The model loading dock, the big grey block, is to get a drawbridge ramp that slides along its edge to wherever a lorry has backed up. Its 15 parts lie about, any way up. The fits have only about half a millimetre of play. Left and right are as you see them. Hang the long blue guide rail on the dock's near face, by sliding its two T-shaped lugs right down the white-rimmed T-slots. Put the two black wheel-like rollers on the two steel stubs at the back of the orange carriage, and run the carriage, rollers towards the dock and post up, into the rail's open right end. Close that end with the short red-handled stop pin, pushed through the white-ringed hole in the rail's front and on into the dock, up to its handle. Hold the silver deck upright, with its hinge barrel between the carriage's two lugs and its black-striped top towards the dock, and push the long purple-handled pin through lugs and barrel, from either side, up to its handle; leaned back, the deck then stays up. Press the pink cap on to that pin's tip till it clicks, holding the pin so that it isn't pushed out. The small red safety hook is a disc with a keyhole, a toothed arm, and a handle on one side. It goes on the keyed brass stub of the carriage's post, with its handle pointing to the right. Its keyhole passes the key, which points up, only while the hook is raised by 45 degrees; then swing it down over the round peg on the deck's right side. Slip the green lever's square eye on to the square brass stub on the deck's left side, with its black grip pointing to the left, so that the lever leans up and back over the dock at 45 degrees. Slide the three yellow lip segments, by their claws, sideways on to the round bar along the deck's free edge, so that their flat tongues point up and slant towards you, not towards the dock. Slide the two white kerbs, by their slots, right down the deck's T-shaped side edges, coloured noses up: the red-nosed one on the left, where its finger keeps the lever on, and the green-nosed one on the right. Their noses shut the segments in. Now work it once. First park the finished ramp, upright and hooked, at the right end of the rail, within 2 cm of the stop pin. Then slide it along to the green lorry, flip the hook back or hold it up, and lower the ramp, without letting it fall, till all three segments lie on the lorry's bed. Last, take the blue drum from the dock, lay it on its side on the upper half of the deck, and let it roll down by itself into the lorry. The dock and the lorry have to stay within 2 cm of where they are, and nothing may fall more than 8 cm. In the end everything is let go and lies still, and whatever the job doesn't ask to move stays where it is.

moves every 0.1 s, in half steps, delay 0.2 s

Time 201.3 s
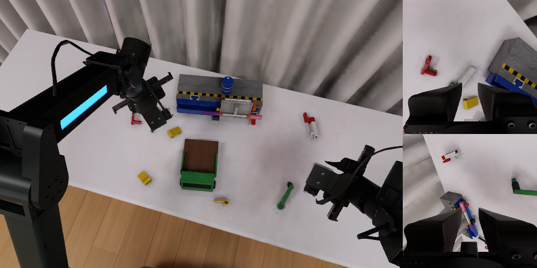C567 R576652294488574566465559427023 L467669347509596526590481539022

R541466446506536487500 L438544493481546561500
R534472455506530489500 L444544496482542554500
R520482476503518493500 L459544499487528537500
R510488490503510495500 L470544502492516522500
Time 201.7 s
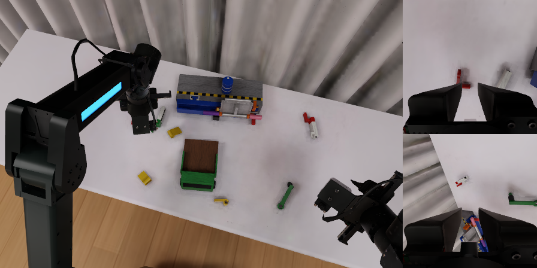C567 R584646282511572568455565439023 L456677347479596518597519513022

R506492499 L482526503498506509500
R504490501 L488508502499504506500
R505490503 L492498499499502506500
R505490503 L491498498497502507500
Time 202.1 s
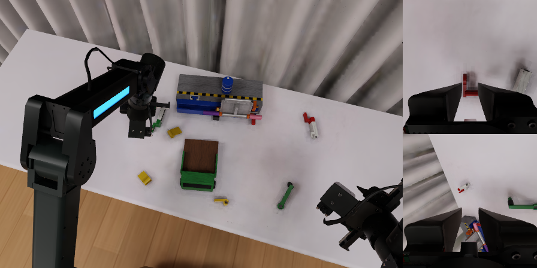C567 R585645280516572567453566441023 L453684347471594517596529504022

R504492501 L491498498497502507500
R502494502 L491498496497502505500
L493500495
L497500496
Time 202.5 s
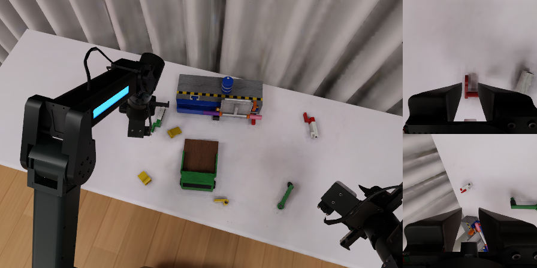C567 R586644280517571568453567442023 L452683348470594517595530504022

hold
hold
hold
hold
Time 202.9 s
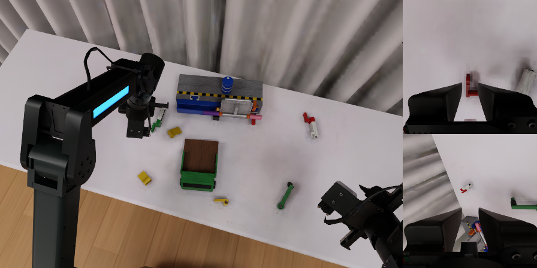C567 R586644280517571568453567442023 L451683347469594516595531503022

L494510503500496502500
L489516504500492502500
L490514502500492502500
L492510503
L495510505
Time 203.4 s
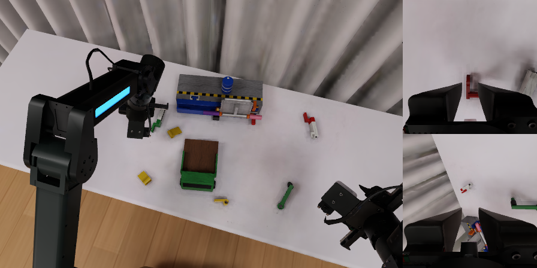C567 R586644280517571568453567442023 L450685347468593515595532504022

L497512505
L499512504
L499510504
L497510505
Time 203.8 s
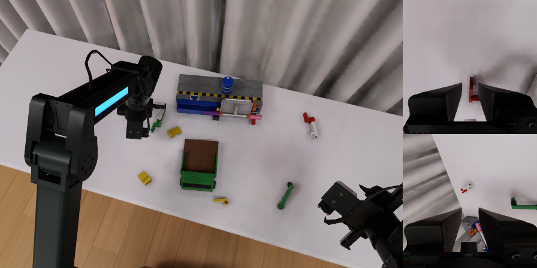C567 R586644280518571568453567443023 L449687347467593514594533506022

L496512503
L498508502502500498478
L500504502502500498478
L502502502502500498490
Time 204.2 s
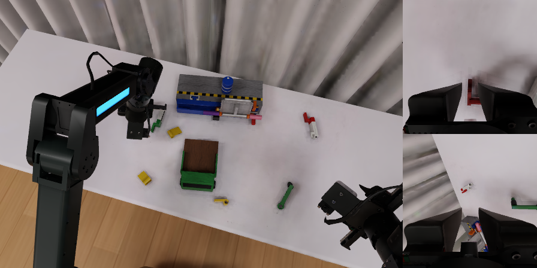C567 R586644280518571568453567443023 L449689348467593515594532506016

hold
hold
hold
hold
hold
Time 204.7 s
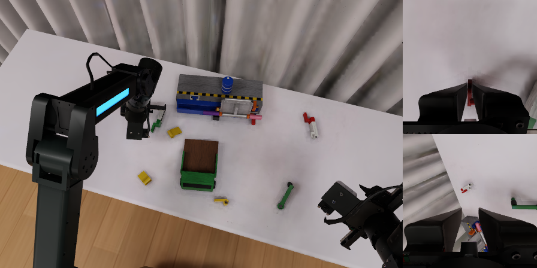C567 R586644280518571568453567443023 L448689348467593515594532506005

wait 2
R479504508500486498500 L502484500
R461508517500474498500 L502468500
R432514529501454496500 L513452494497500494496
R413516536503444493500 L520438488497500492496
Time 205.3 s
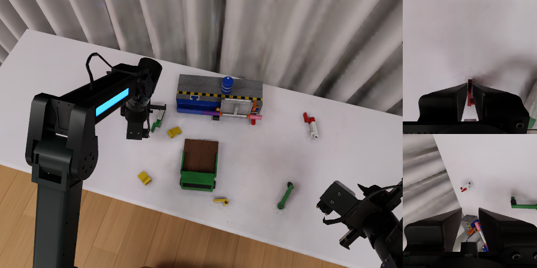C567 R584644281515571569456568441023 L449689348468594515595531506005

R396520544506432491500 L544430476493500483496
R388522545508428488500 L566426463489500476496
R384522546512426490500 L591428453484500466496
R384518546514426489500 L600432445481498463496
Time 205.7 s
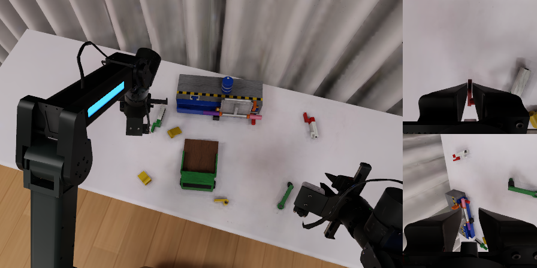C567 R568647288493569572482570431023 L454679346476596513597523505005

R385514550519426490500 L605444440476498460496
R385514548521424492500 L608452437474498460496
R386516543521426494500 L612460435472496458496
R388516541521428494500 L614464434470494459496
